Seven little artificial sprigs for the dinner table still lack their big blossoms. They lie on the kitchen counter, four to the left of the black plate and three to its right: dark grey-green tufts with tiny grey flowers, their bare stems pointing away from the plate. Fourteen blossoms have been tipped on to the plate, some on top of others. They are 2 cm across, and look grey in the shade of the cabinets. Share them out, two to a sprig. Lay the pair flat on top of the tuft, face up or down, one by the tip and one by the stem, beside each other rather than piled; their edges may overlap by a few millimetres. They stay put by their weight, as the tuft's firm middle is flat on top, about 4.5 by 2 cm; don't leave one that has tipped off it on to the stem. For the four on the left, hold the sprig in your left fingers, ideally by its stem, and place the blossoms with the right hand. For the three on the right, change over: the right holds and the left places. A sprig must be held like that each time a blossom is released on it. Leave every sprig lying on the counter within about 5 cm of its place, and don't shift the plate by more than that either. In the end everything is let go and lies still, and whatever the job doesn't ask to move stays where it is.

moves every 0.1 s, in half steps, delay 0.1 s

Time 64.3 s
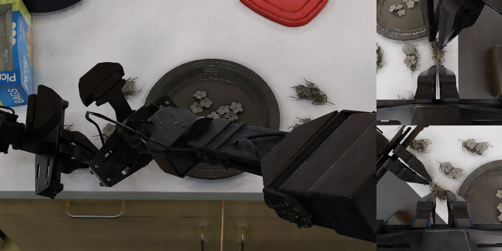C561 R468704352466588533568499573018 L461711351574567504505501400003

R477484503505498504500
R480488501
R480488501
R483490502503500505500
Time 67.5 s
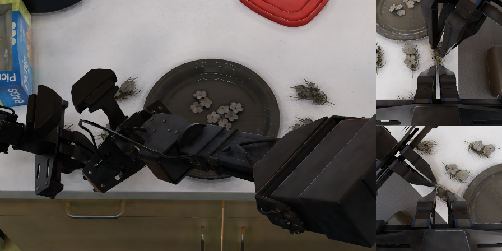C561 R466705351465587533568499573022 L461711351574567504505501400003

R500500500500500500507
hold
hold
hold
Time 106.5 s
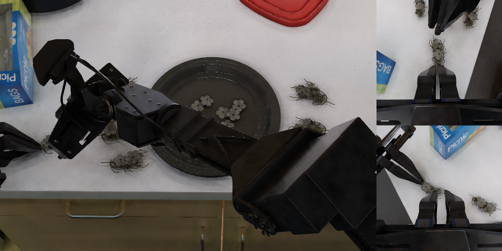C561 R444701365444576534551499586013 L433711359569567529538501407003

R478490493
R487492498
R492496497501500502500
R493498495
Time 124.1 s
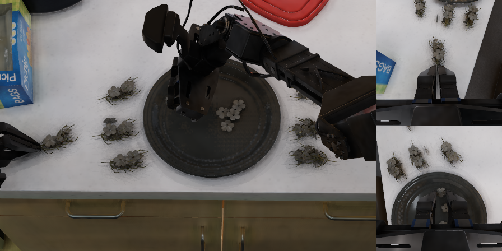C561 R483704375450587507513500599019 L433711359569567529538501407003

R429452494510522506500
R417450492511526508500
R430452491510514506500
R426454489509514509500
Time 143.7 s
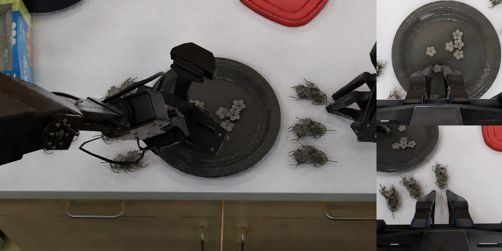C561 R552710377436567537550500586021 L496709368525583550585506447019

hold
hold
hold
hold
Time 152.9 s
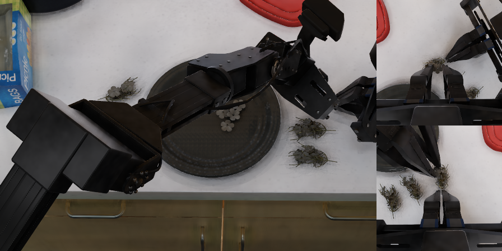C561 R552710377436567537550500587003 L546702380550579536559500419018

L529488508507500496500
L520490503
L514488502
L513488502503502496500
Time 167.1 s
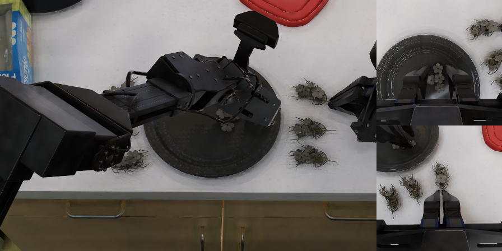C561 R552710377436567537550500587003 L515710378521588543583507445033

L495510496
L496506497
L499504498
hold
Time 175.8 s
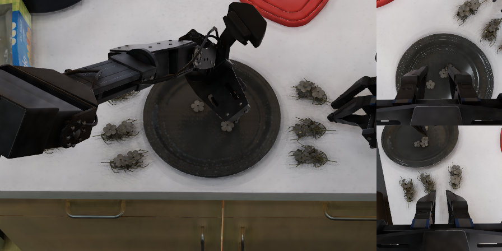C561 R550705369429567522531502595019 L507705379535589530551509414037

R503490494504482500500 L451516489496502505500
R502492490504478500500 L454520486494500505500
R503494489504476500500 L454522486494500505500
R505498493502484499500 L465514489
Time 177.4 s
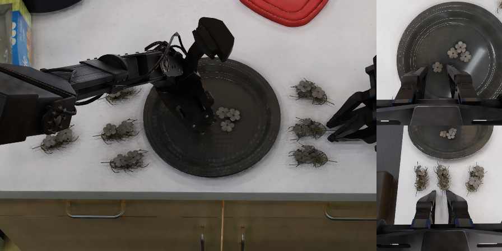C561 R549710363426567502505502600020 L498711378533590528550509414037

R505498506 L496506497
R505498506 L495506496
R505498506 L498504496
R503498505 L496504497
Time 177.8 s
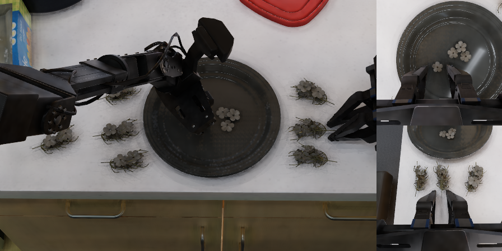C561 R550710364426567503505501600020 L498711378533590528550509414037

L495504496
L498504496
L498504496
hold
L496502497
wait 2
R499502498500500500481 L499502498500500500475
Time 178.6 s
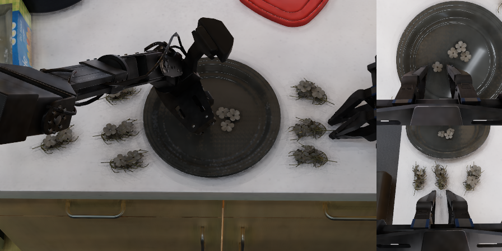C561 R550710364426567504506501600020 L498711378533590528550509414037

R499502498500500500481 L499502498500500500475
R499502498500500500492 L499502498500500500485
L503502494497502499494
L503502494497502499494
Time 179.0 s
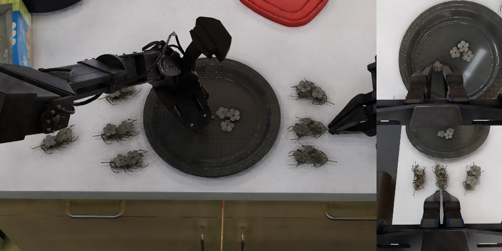C561 R550710364426567504506501600003 L497711379533590529550510414018

R498502496 L505502493498500501494
L510476506504500498504
L516448521509500495500
L518444522509500495500
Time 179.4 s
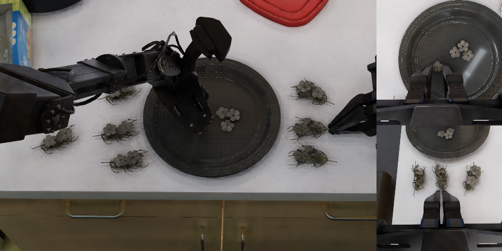C561 R550710364426567504506500600003 L497711378532590529550510414018

L541436514508498494500
L568426505507496492500
L577428500507498492500
L593432496506498490500
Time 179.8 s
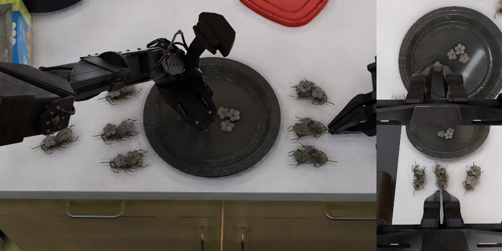C561 R550710364426567504506500600003 L501708376532590528552508415018

L598438501506494490500
L602438501506492490500
L580442506509496491500
L580454499507496492500
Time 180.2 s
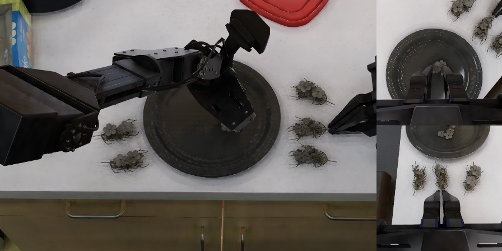C561 R550710364426567504506500600003 L514704373534590529557505418018

L588456499506492490500
L599458495504490491500
L579470492503496494500
L580474490505496493500
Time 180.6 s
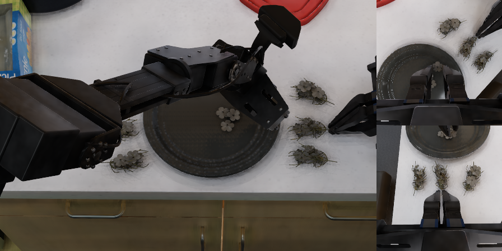C561 R550710364426567504506500600003 L525701371534589531562503422018

L585478489504490491500
L592478490506490490500
L580478490507496492500
L571482490506498495500
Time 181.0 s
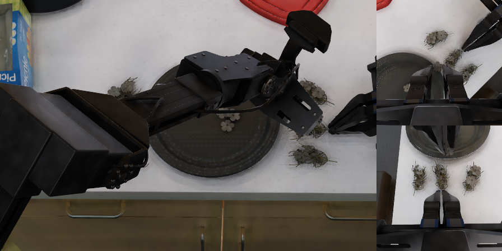C561 R550710364426567504506500600003 L536701369534588533567501426018

L558488494505498493500
L553490497505498493500
L551486498505498493500
L545478499506500495500
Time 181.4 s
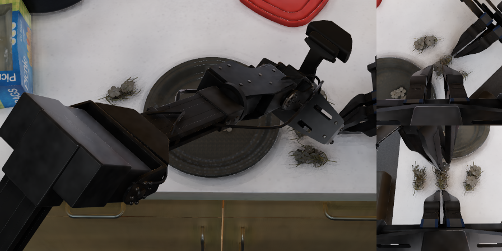C561 R550710364426567504506500600003 L541704367534588534570501428018

L531482499504502495500
L527484500504502495500
L522486502504502495500
L520486503504502495500
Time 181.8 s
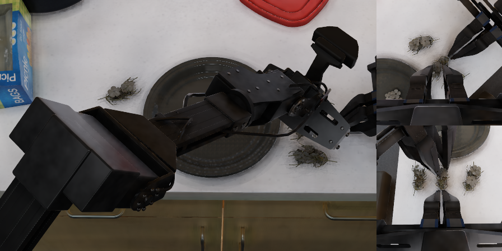C561 R550710364426567504506500600003 L542706366533588534570501428018

L522488502504502495500
L522486502504500495500
L521486501
L520488499
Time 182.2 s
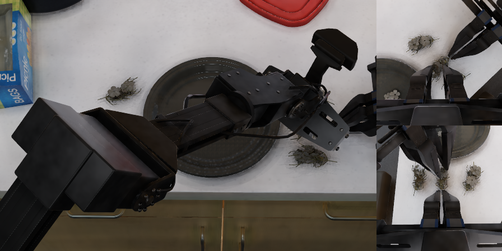C561 R550710364426567504506500600003 L542706366533588534570501428018

L518488500
L518488500
L520486499
L517486498
L515488499
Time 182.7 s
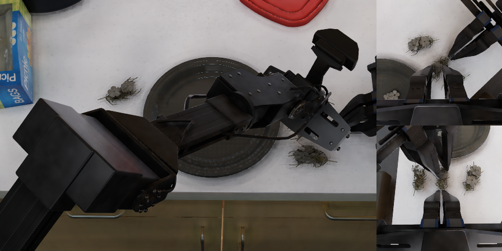C561 R550710364426567504506500600003 L543706366534587535570501428018

L512488501
L506488503
L500494504
L502490508
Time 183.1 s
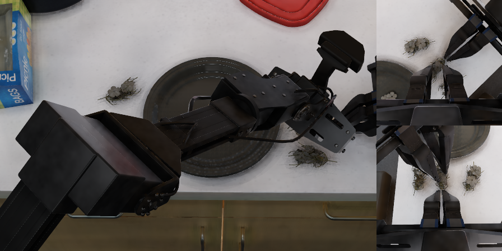C561 R550710364426567504506500600003 L544706366535587535569501428018

L501494506
L500496504
L499496503
L496498502
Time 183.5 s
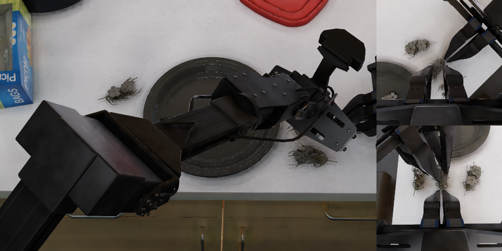C561 R550710364426567504506501600003 L544705366535587535569501428018

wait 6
L500498500499500498514
L497500499499500498511
L500500500500500500507
L497498504
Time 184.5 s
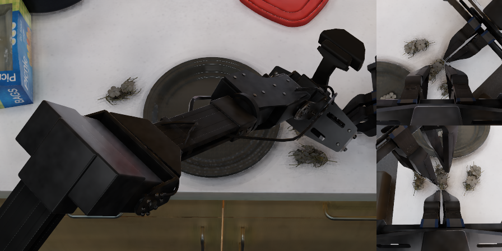C561 R550710364426567504506501600003 L545705366535587535569501428029

L497496504
hold
L506474508503500496500
L514450518505500493500
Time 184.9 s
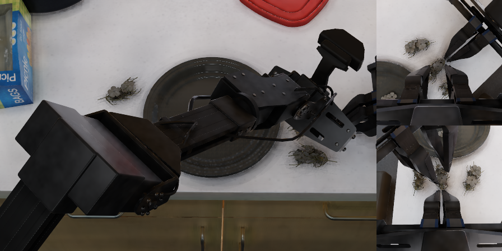C561 R550710364426567504506501600003 L544705366535587535569501428029

L491456514503492496500
L464472510499484503500
L437496504495474507500
L426506505494470510500
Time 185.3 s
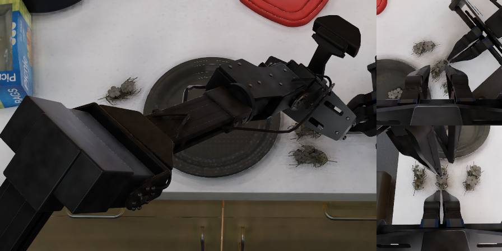C561 R550710364426567504506501600003 L540700368532587537576500435029

L423510504496466509500
L422512502496466509500
L423516500497466511500
L421516501498466510500
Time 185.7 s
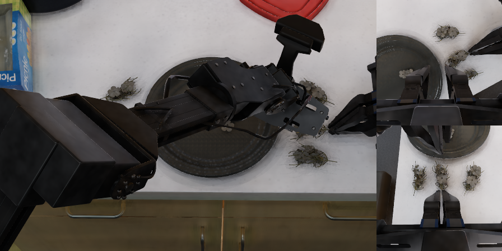C561 R550710364426567504506501600003 L526703368519590540589502454029

L424516501500468509500
L430518500500472509500
L444516500499478507500
L459514499501486506500
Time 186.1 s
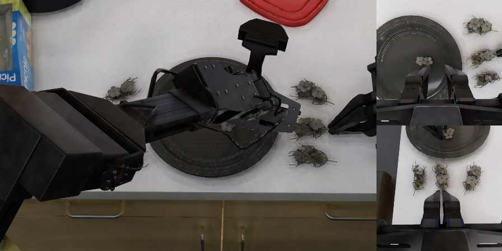C561 R550710364426567504506501600003 L515706369508590542596505472029

L465514498500488504500
L471514497500492504500
L472514499500492504500
L478512498500494504500
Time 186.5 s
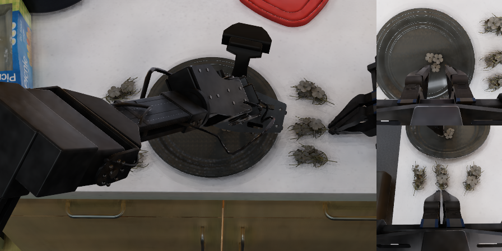C561 R550710364426567504506501600003 L510708369503590543597507478029

L487516496
L493520495
L492526493
L493532495
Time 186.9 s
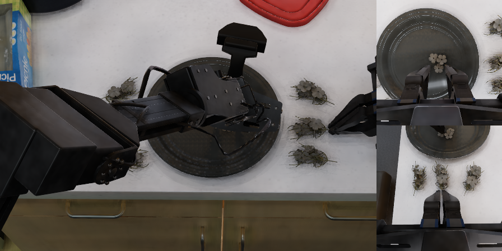C561 R550710364426567504506501600003 L509708370503590545598507480029

L493532490
L491530491
L491528491
L494524492
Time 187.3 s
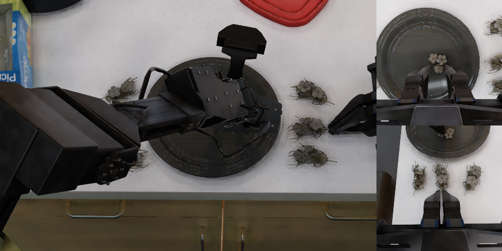C561 R550710364426567504506501600003 L509709370503589545598507480029

L494526492
L495518496
L498510496
L499504498
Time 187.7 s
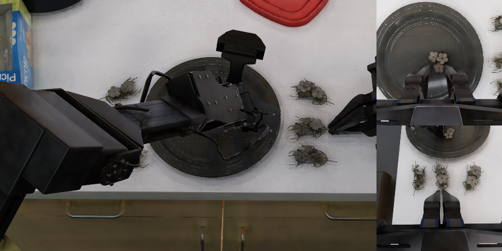C561 R550710364426567504506501600003 L508711369502590544598508480029

hold
L496506497
L499504498
L498502496
L498504496
L496504497
L498504496
L498502496
L498502496
L498502496
L498502496
L498502496
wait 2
L500502500500500500484
L500502500500500500484
L497500499500500500490
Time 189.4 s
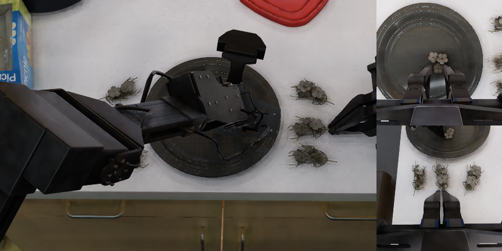C561 R550710364426567504506501600003 L508711369501590544597509479018

L503502496499500498494
L501502497499500498494
L501502497499500498494
L513470511504500495504
L522440525509500491500
L539434518507510492500
L558428512505522493500
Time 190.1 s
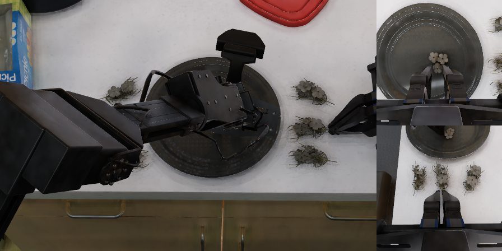C561 R550710364426567504506501600003 L509710370503590544597508478018

L571432510503532492500
L582436507503538492500
L588438508502538490500
L587438511503538489500
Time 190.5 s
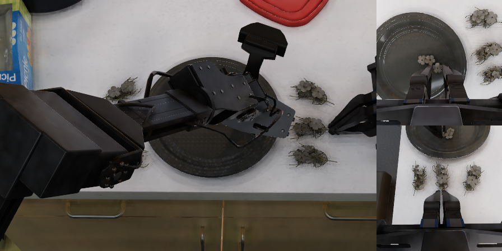C561 R550710364426567504506501600003 L518706368512591539590507457018

L585448507504538487500
L583456504504536487500
L581464505504536487500
L578474502503536489500
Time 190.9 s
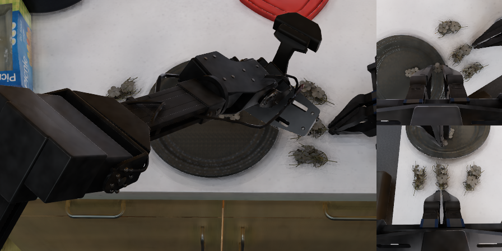C561 R550710364426567504506501600003 L530701368524591535577503437018

L560476502504524491500
L550484501504518491500
L544490502504516491500
L542494503503516494500
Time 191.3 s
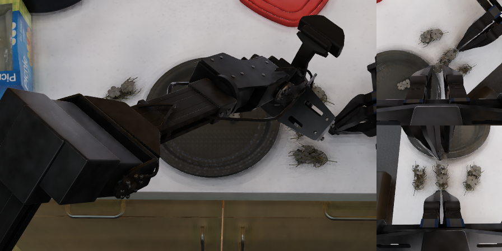C561 R550710364426567504506501600003 L536702367531590531568502427018

L537488506505512493500
L529486503503508494500
L519490501504504495500
L515490503
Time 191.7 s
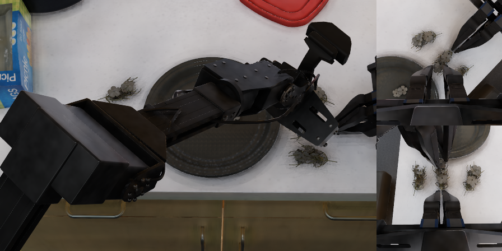C561 R550710364426567504506501600003 L538705366533590529565501424018

L514492502503502496500
L512496501
L509496500
L513490502
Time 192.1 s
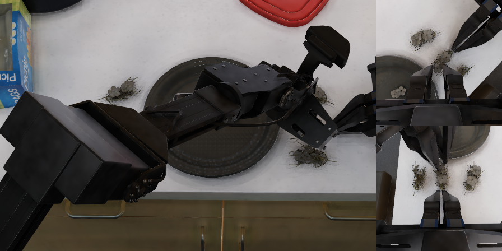C561 R550710364426567504506501600003 L538706366533590529565501424018

L513486502
L511486503
L513486502
L513486502
L513486502
L511486503
L508488503
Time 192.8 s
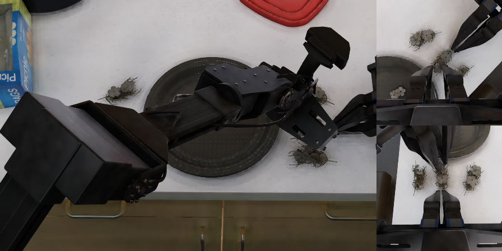C561 R550710364426567504506501600003 L538706366533590529564501423018

L507488505
L505488506
L505490504
L505488506
L504492503
L504492503
L503494501
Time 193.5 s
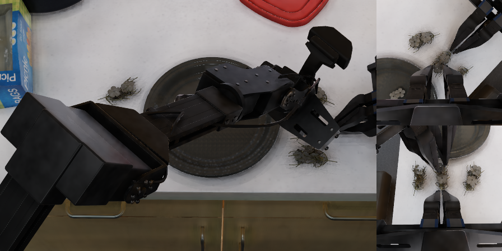C561 R550710364426567504506501600003 L539706366534589529564501423018

L501496502
L501494502
L499496503
L503494501
L501496502
L502494504
L503494501
L501496502
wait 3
L498500501500500500514
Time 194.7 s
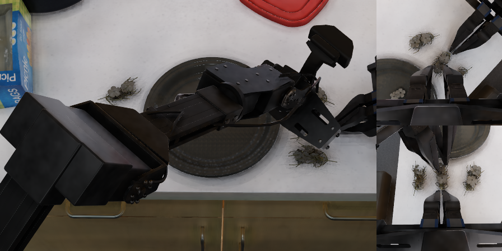C561 R550710364426567504506501600003 L539705366534589529564501423018

L499502498498500501511
L500500500500500500507
hold
hold
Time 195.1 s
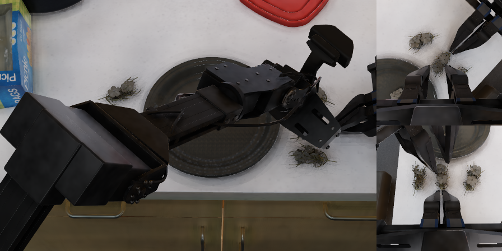C561 R550710364426567504506501600003 L539705366534589529564501423029

hold
L506476508504500498500
L511454517506498495500
R500500500500500500518 L490462516504508500500
R500500500500500500518 L468482512501518506500
R504476498500500500513 L446508508498528513500
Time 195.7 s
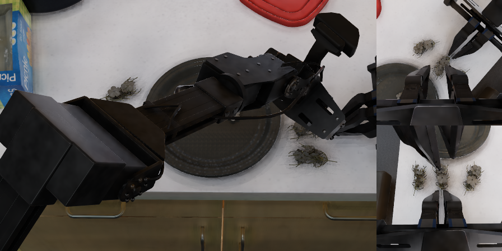C561 R550710364426567504506501600019 L540698367537588530558503419029

R505452502 L428520513496532513500
R502450487501508502500 L426522514495534512500
R501452479505516504500 L429524510496534509500
R497472461505524502500 L433526506495536507500
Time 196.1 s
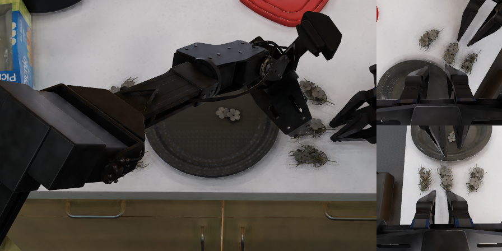C561 R550706360425566505509503600020 L530701370536591521537507408029

R495484448504528500500 L435528505496538505500
R496496454504526498500 L432530504496536500500
R498502467503520496500 L436534502495532498500
R499502485501514497500 L451528501495520498500
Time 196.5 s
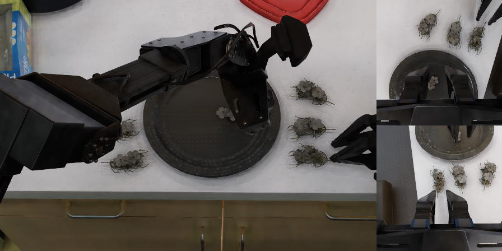C561 R549707351427567516523501597020 L521703372540591513512509401029

R501504497502508499500 L458532497493514499500
R497506504 L464538492494512501500
R500510504 L465544489492510502500
R498516501 L467546488492508502500
